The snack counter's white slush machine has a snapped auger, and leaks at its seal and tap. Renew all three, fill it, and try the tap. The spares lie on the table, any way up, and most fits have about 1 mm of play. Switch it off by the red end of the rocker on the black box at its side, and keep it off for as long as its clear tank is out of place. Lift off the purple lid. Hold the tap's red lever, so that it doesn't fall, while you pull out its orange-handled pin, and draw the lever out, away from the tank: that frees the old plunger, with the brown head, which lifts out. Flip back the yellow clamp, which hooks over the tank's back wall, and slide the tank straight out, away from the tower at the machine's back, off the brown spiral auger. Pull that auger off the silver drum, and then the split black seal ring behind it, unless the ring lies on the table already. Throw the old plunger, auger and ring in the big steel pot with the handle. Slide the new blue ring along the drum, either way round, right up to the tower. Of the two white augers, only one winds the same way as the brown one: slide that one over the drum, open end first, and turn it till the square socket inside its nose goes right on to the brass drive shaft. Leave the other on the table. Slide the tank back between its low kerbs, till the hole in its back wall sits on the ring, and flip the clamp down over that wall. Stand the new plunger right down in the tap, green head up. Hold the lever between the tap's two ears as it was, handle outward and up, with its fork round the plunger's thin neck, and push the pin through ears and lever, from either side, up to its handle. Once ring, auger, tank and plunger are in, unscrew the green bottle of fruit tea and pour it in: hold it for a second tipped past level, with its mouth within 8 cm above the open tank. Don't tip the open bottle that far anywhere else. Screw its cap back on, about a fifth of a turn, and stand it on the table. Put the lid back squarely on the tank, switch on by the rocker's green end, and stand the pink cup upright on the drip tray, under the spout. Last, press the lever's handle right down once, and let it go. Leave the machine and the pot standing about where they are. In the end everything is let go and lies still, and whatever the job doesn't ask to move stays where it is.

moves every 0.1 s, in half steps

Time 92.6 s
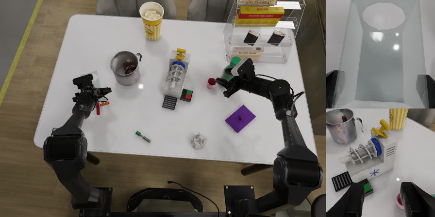C568 R559686362438553558568500573038 L424731364482581556595500531078

L502498500500500500489
L504468500
L504438500502502500490
L514412467502506502490
L525390443506510502490
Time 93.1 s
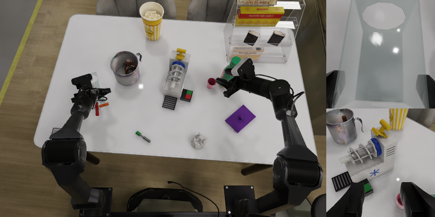C568 R559686362438553558568500573038 L425726360482583553595501531078

L540382424510514502490
L556390411508518500490
L582412412506524500490
L602430415506528500490
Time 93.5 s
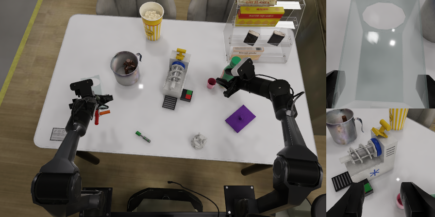C568 R559686362438553558568500573038 L432712347486582556597500524078

L623448426506530502490
L633460436506530502490
L638468446506530504490
L638472450506530504490
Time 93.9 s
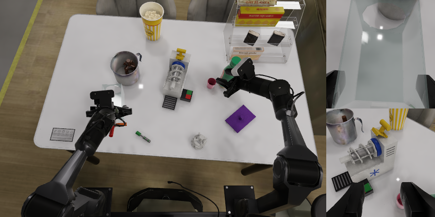C568 R559686362438553558568500573038 L456705333497581559600501505078

L638476454508530506490
L638478457508530506490
L645486475512530503490
L656492491514532499490
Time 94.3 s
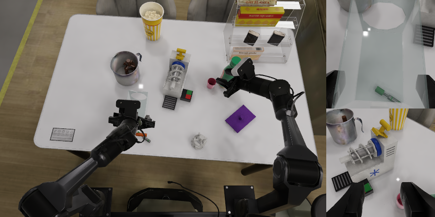C568 R559686362438553558568500573038 L479703325507579561599501488078

L649522521514530499490
L638546544512526499490
L613552565510520500490
L594548574510516500490
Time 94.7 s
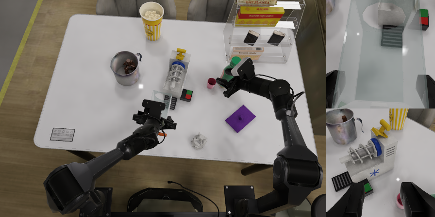C568 R559686362438553558568500573038 L499712330514578561597501476078

L563528569508510498490
L541510564506504496490
L520492547506500496490
L509482530
